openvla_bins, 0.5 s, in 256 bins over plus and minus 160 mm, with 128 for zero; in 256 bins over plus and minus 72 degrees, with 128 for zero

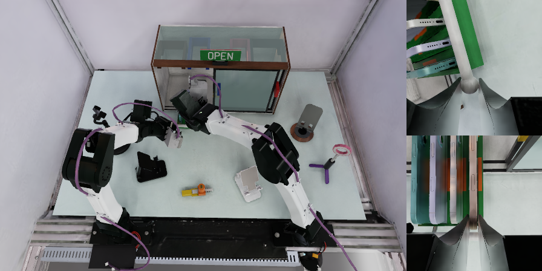R -21 -86 1035, 4 -39 92, 100 4 -3, 9. L -121 -40 1071, 70 -1 71, -28 92 29, 19. Camera 955, -2 -51 -86

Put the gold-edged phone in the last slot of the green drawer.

129 132 135 128 128 128 0 128 128 130 129 127 129 0
